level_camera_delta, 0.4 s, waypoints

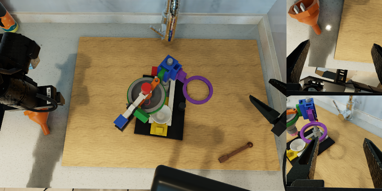R 265 459 181, -60 24 76, 79 2 62, 60. L -250 544 181, 2 99 14, 100 -3 9, 83. Camera 706, 0 93 36, 100 0 0

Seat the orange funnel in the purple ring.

R501501501500500500501 L432567526491468501510
